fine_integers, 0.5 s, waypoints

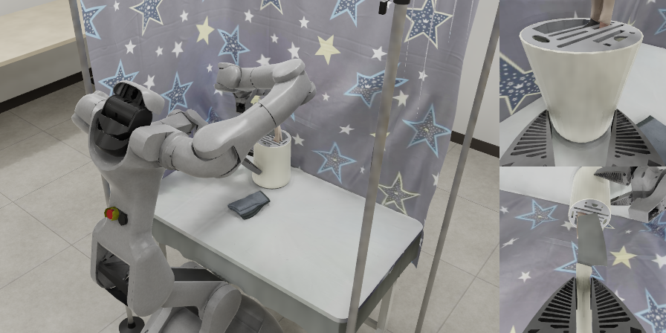R 664 106 430, 83 17 -53, -23 97 -6, 25. L 693 175 81, 55 -56 -62, -71 -70 0, 112. Camera -765 -996 1345, 63 53 -56, 64 -77 0
66422,10617,43005,-2863,21104,719,2461,69257,17500,8087,23618,-9856,11428,11228

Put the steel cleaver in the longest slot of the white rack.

68730,11961,42624,-1646,21487,679,1344,69264,17511,8089,23616,-9843,11440,10895
